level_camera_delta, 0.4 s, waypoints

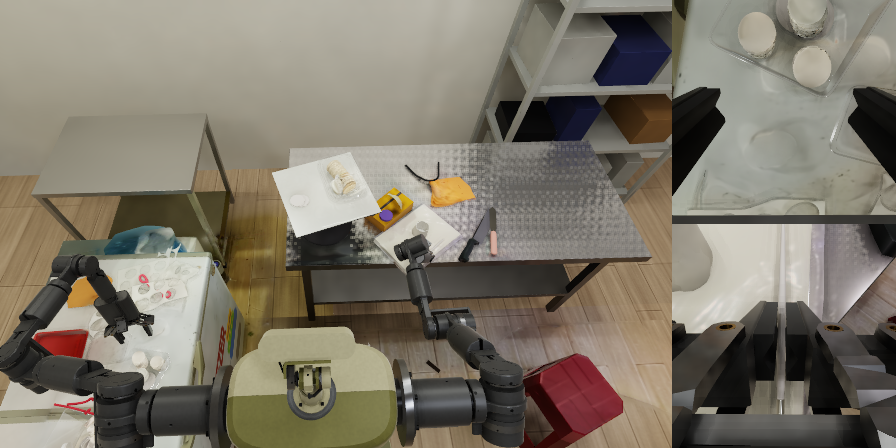R 372 1426 842, 47 76 45, 69 1 -73, 5. L -656 1333 461, 8 96 -26, -96 0 -29, 76. Camera 1461, 0 82 57, 100 0 0

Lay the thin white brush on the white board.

R464345487500473500498 L500500500500500500502
